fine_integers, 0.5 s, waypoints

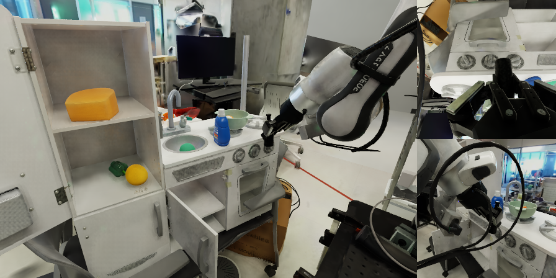R 618 -139 314, 62 -15 -77, 24 97 1, 30. Camera 273 515 606, 63 -67 -40, -73 -69 0
61819,-13920,31431,3026,24346,-934,3032

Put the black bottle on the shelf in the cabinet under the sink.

64556,825,18370,1535,24980,-507,5
